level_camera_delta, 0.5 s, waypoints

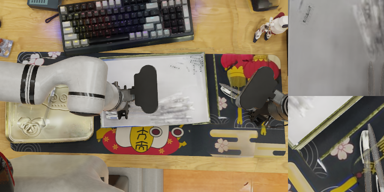R 285 706 26, 0 100 0, 57 0 82, 18. L -79 704 47, 8 100 0, 5 -1 -100, 8. Camera 714, -4 99 10, 100 4 0

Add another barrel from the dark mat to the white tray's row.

R487502509500503499482 L501499493500501500513
